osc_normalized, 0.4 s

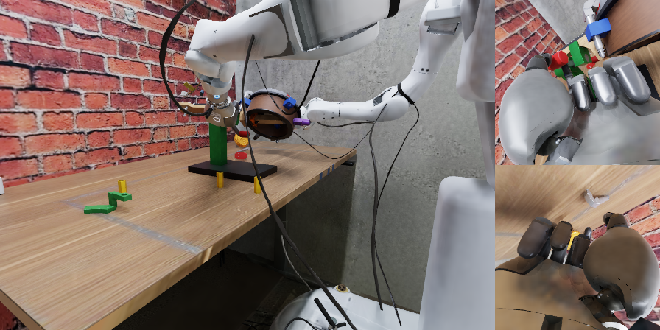R 708 -340 76, 60 26 -76, -40 92 0, 31, tips -66 -143 229, -61 -181 228, -30 -140 134, -6 -137 139, 10 -146 127. L 583 103 251, 35 -86 37, 1 -39 -92, 20, tips -57 155 216, -57 186 218, -28 153 120, -7 157 116, 12 161 110. Camera 28 820 242, 52 -83 -22, -85 -53 0

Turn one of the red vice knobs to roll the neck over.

[0.000, 0.000, 0.000, 0.000, 0.000, 0.000, 0.30, 0.000, 0.000, 0.000, 0.000, 0.000, 0.000, 0.000, 0.000, 0.000, 0.000, 0.000, 0.000, 0.000, 0.000, 0.000, 0.001, -0.082, 0.064, 0.065, -0.011, -0.021, 1.00, 0.000, 0.000, 0.000, 0.000, 0.000, 0.000, 0.000, 0.000, 0.000, 0.000, 0.000, 0.000, 0.000, 0.000, 0.000]
